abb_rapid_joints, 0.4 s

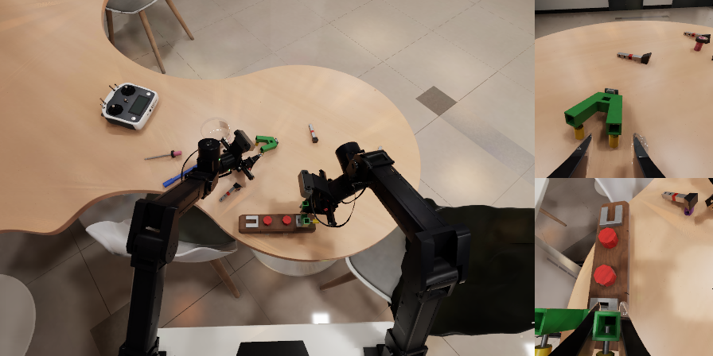R joints 12 116 94 -65 -46 -70, 366 -102 109, -16 72 -68, 97 -2 -24, 16. L joints -16 141 100 20 36 21, 595 35 47, 55 -76 -34, -83 -55 -8, 34. Camera 48 6 877, 48 -1 -88, -3 -100 -1
T_ROB_R: MoveAbsJ [11.8,115.8,93.6,-64.6,-46.4,-69.9], vmax, fine, tool0;
T_ROB_R: g_MoveTo 15.9;
T_ROB_L: MoveAbsJ [-16.5,141.2,99.5,19.5,36.5,20.6], vmax, fine, tool0;
T_ROB_L: g_MoveTo 34.3;

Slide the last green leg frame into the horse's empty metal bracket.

T_ROB_R: g_MoveTo 1.0;
T_ROB_L: MoveAbsJ [-17.4,144.6,104.5,18.3,35.5,20.1], vmax, fine, tool0;
T_ROB_L: g_MoveTo 33.3;
